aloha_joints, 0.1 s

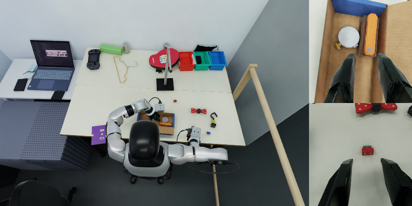R joints 9 -94 71 -32 67 -44 -42, 195 -274 51, 83 -15 -54, -17 -98 0, 36. L joints -73 27 -66 9 -45 56 -46, 267 -57 80, -11 -56 -82, -98 -5 17, 26. Camera -186 -34 1072, 49 1 -87, 3 -100 1
[-1.283, 0.464, -1.156, 0.164, -0.783, 0.979, -0.811, 0.31, 0.153, -1.633, 1.237, -0.557, 1.175, -0.775, -0.725, 0.44]

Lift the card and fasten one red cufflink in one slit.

[-1.036, 0.744, -0.820, -0.221, -1.048, 1.188, -0.493, 0.31, 0.153, -1.633, 1.237, -0.557, 1.175, -0.775, -0.725, 0.44]
